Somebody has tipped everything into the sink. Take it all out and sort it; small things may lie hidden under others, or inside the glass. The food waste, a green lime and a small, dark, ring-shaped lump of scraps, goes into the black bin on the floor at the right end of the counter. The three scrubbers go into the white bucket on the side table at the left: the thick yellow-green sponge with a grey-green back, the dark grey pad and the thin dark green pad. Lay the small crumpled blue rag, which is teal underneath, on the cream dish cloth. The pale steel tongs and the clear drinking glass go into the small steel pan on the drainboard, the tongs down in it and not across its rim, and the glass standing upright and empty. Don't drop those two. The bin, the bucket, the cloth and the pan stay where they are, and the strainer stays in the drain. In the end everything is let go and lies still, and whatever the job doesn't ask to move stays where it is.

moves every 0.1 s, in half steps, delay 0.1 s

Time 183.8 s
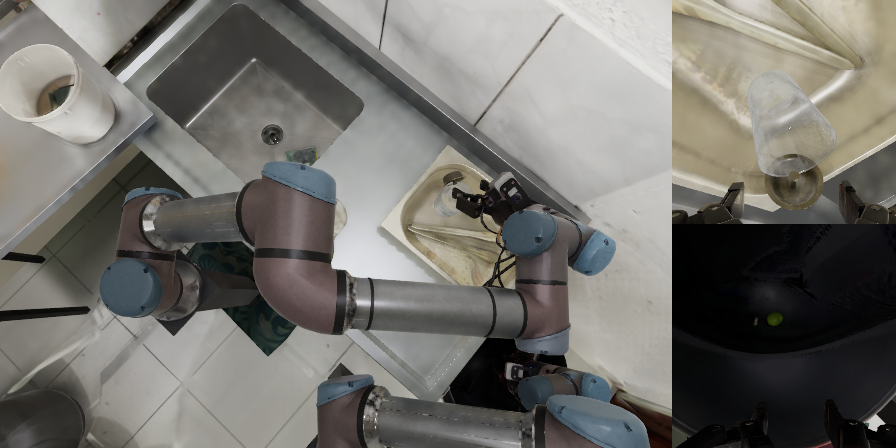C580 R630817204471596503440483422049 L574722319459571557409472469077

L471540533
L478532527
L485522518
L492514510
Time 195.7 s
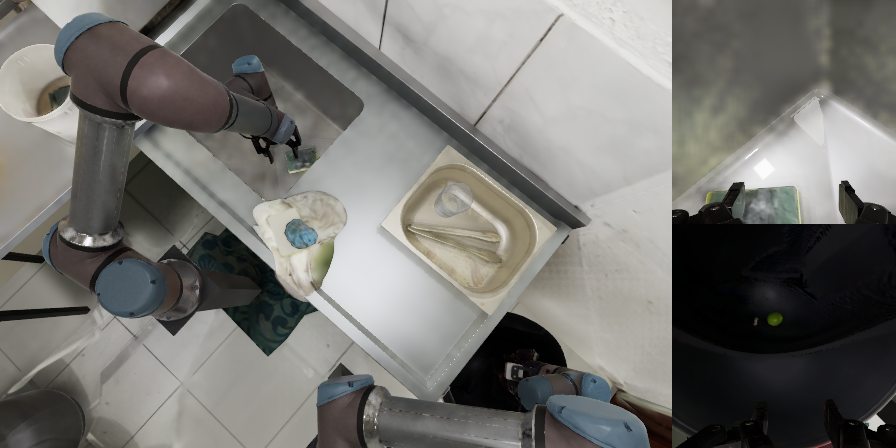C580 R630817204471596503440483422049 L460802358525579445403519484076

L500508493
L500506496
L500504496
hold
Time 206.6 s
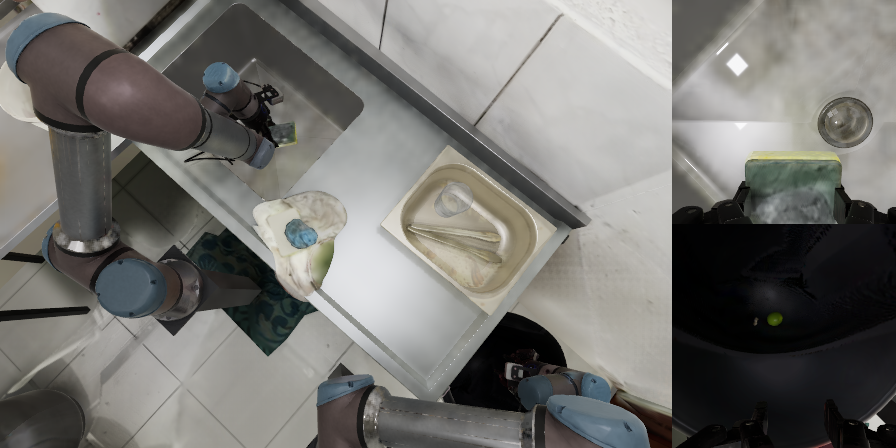C580 R630817204471596503440483422049 L449785374528596493484512598064

L362310490504506502490
L357312489504508507490
L354312488506508510490
L350314489508508514490
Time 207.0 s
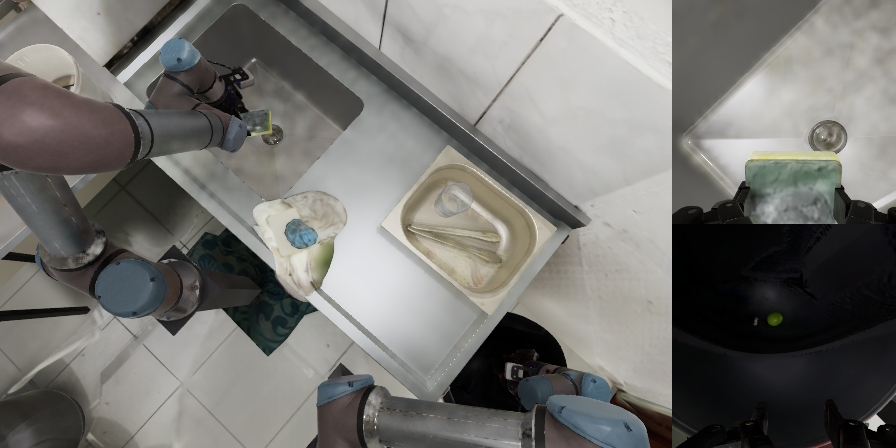C580 R630817204471596503440483422049 L432762373527596494487510599064

L348316490507508517490
L346318491508508518490
L343320490508510521490
L341322489509510523490
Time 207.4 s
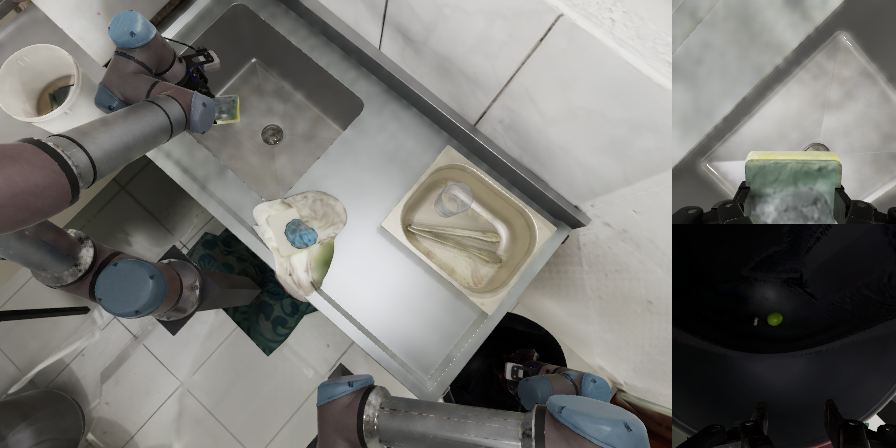C580 R630817204471596503440483422049 L414740372519598496490506599064

L337324491508510525490
L334326491508510525490
L330330491508508525490
L326334488508508525490
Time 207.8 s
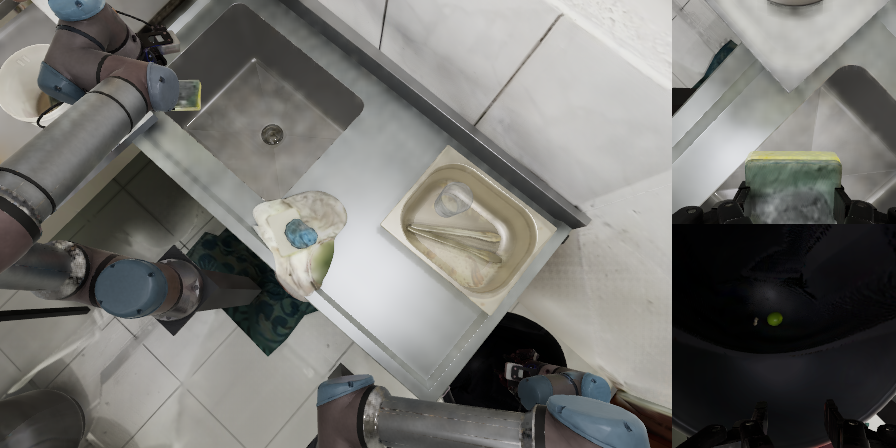C580 R630817204471596503440483422049 L394719371509600499494502600064

L322338489508508525490
L315346488505508525490
L310354489504508523490
L300370487505506520490
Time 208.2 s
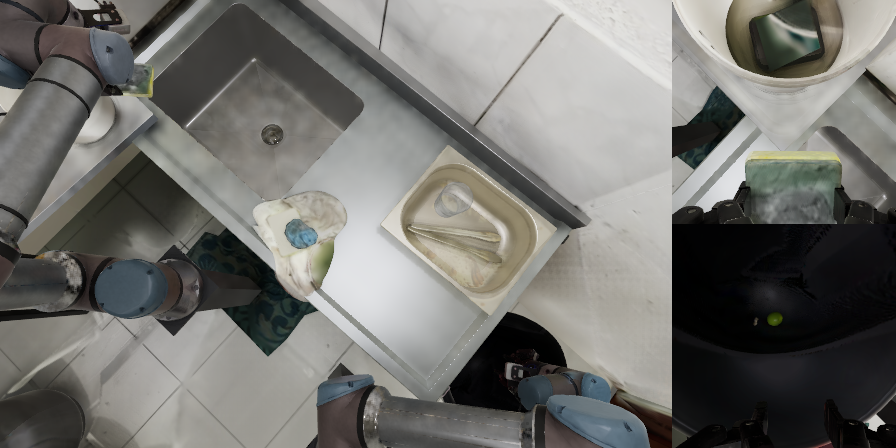C580 R630817204471596503440483422049 L373701370499600501497499600064

L293384487503506517490
L296422488504504514490
L300458487502504511490
L333508489500502507490
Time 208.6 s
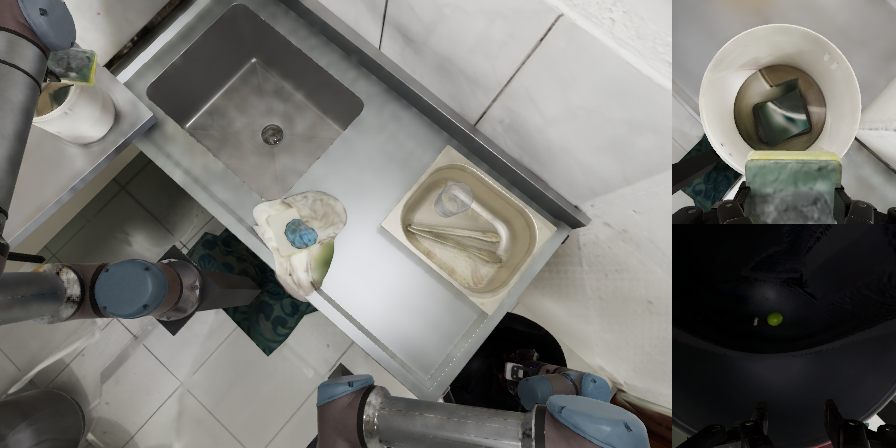C580 R630817204471596503440483422049 L349688369492600503499497600064

L362548490
L406580495
L442602497
L468618498
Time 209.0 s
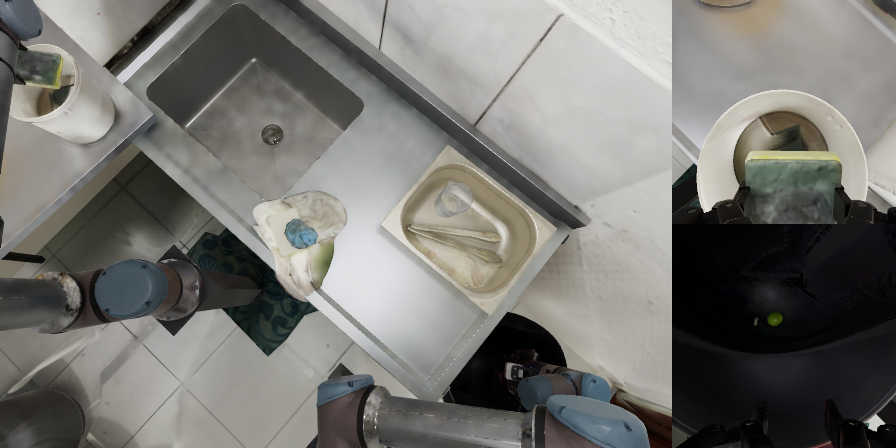C580 R630817204471596503440483422049 L333694369490599503500497600064

L485628497
L492616498
L496604498
L496582498
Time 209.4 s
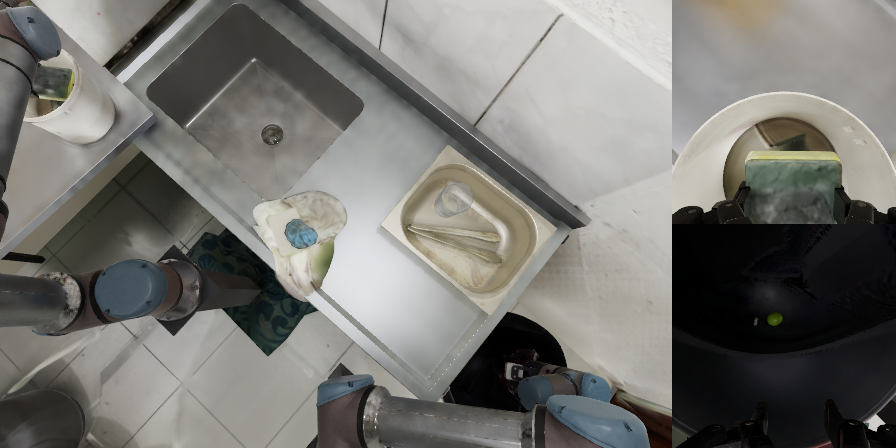C580 R630817204471596503440483422049 L331709369490599503500497600064

L499564498
L499542498
L499526498
L499514498
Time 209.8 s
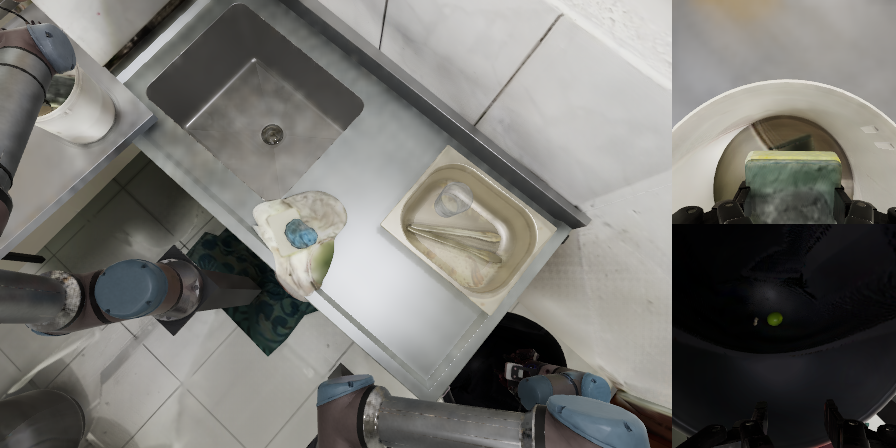C580 R630817204471596503440483422049 L331716368490599503500497600064

L499508498
hold
hold
hold
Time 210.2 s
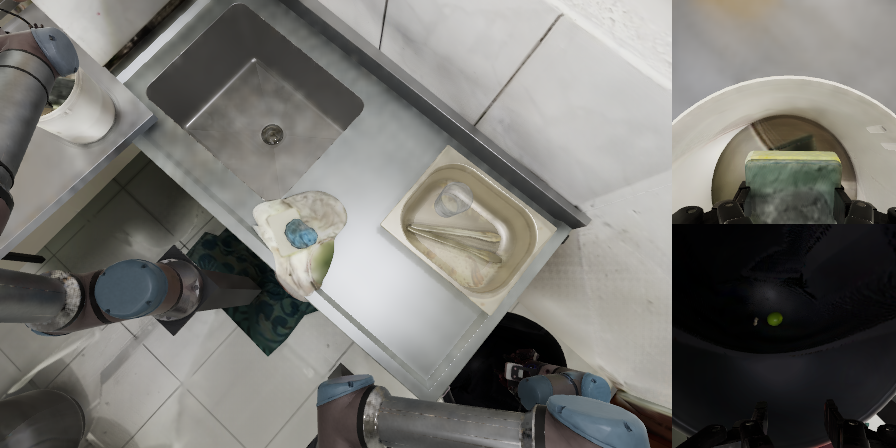C580 R630817204471596503440483422049 L331717368490599503500497600064

hold
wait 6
L501498502502502499521
L500498500502502499521
L500498500500502500521
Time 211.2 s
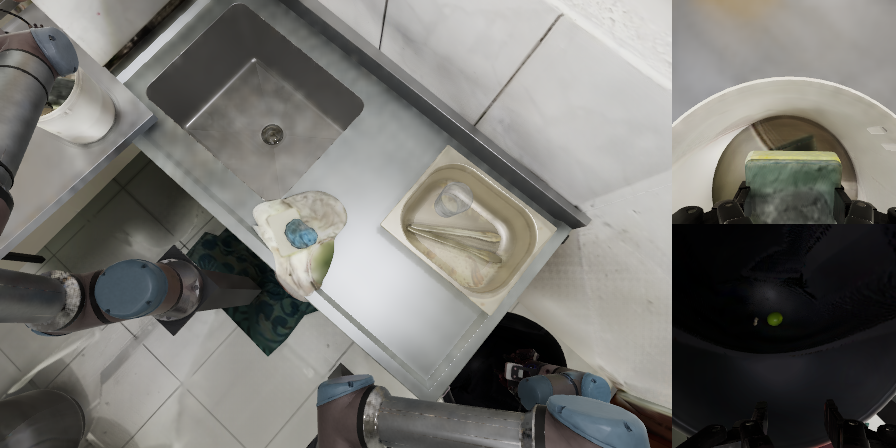C580 R630817204471596503440483422049 L331717368490599503500497600064

L500500500500500500521
L500500500500500500520
L500500500500500500505
hold
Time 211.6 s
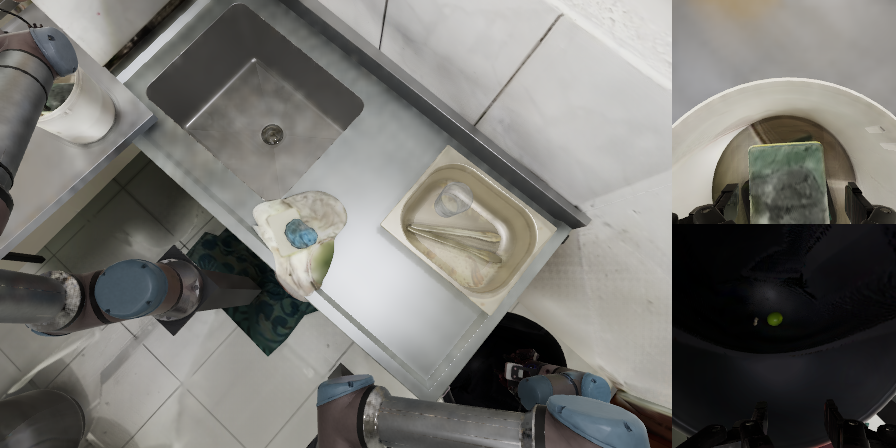C580 R630817204471596503440483422049 L331717368490599503500497600084

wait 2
L500468500
L500434500
L500386500
L500346500
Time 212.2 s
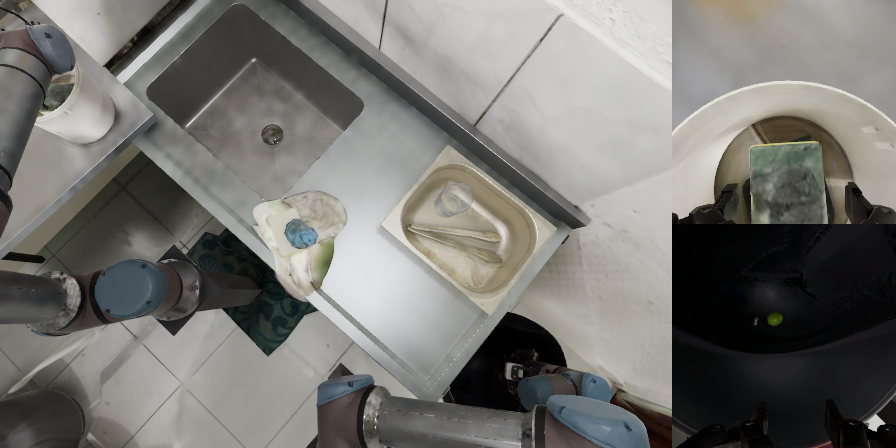C580 R630817204471596503440483422049 L331712368490599503500497600084

L500328500503500498500
L502318499508500493500
L501336497503500498500
L501354497498500501500
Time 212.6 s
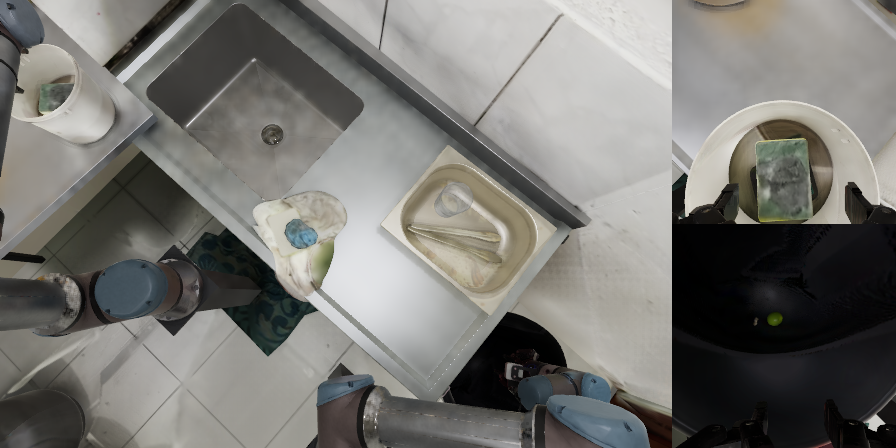C580 R630817204471596503440483422049 L331691369491600505500495600084

L501396497
L499434498
L500462500
L500482500
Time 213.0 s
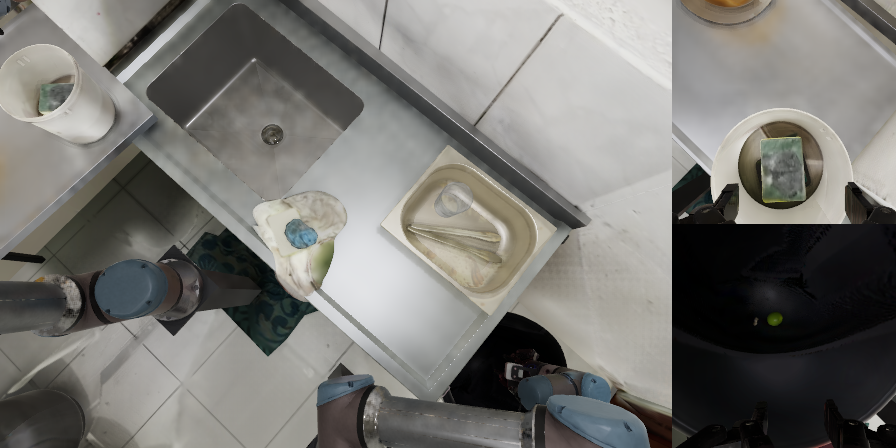C580 R630817204471596503440483422049 L331680368490599503500497600084

L500492500
hold
hold
hold
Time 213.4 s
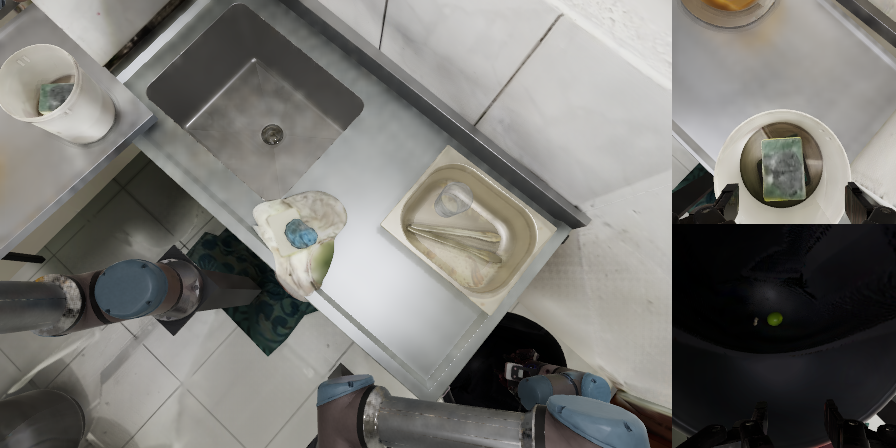C580 R630817204471596503440483422049 L331678368490599503500497600084

hold
hold
hold
hold
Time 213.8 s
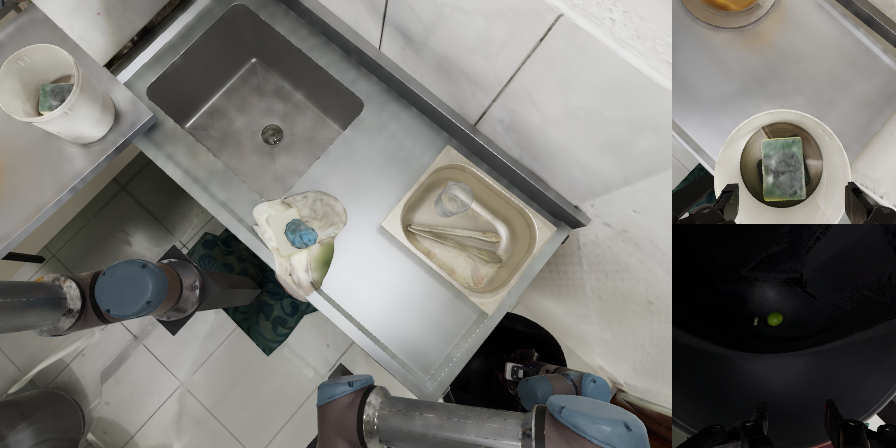C580 R630817204471596503440483422049 L331678368490599503500497600084

hold
hold
hold
hold
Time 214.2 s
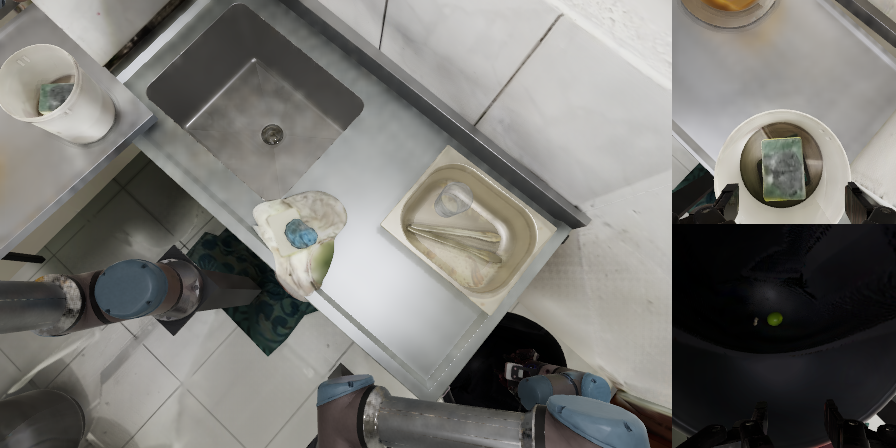C580 R630817204471596503440483422049 L331679368490599503500497600084

hold
hold
hold
hold
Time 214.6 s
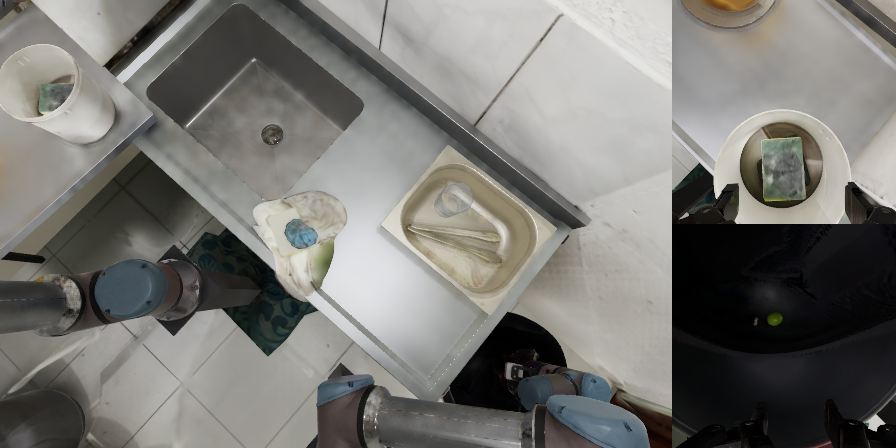C580 R630817204471596503440483422049 L331679368490599503500497600084

done
